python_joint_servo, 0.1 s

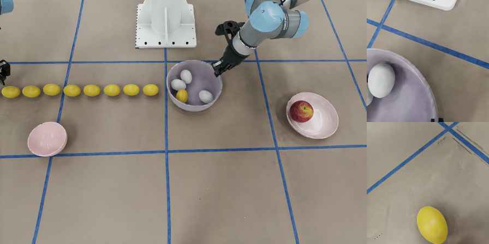R joints 42 -103 114 -85 104 179, 355 -618 66, -1 -38 -93, -78 58 -23, 59. L joints -28 -105 -108 -113 -119 81, 313 193 69, -11 -26 -96, -40 89 -19, 6. Camera 851 -3 802, -42 6 -91, 5 100 5
right.servo_j([0.733, -1.800, 1.997, -1.483, 1.822, 3.127])
right.gripper.move(0.059)
left.servo_j([-0.492, -1.826, -1.892, -1.974, -2.078, 1.421])
left.gripper.move(0.006)

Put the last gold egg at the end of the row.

right.servo_j([0.680, -1.643, 2.091, -1.707, 1.831, 2.981])
right.gripper.move(0.060)
left.gripper.move(0.000)
